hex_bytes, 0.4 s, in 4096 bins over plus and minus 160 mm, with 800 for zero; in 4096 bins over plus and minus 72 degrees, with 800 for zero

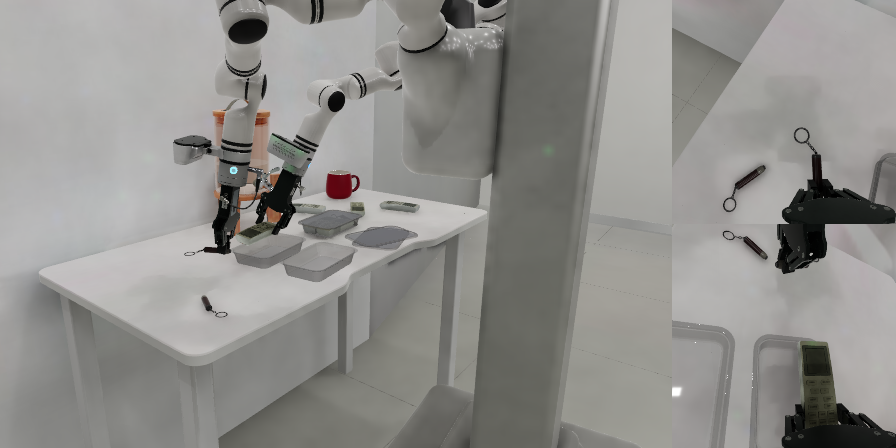R -160 351 1186, -43 90 -5, -81 -36 47, 44. L -226 342 990, -18 98 3, 17 0 98, 11. Camera 425, 0 28 96, 100 0 0

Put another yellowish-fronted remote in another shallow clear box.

7BA7A0904800800800829800800800800800800FFF
